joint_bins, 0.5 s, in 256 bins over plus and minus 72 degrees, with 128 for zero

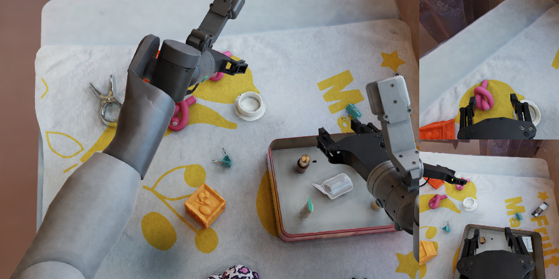R joints -14 18 -17 -132 31 60 -26, 406 -133 188, 76 17 -63, 22 -98 0, 48. L joints -41 10 40 -60 -27 48 -7, 619 34 81, 56 -36 -75, -54 -84 0, 66. Camera 119 88 879, 38 -2 -93, -5 -100 0

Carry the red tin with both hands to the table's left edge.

127 122 117 124 128 141 119 112 116 134 155 122 134 119 88 145
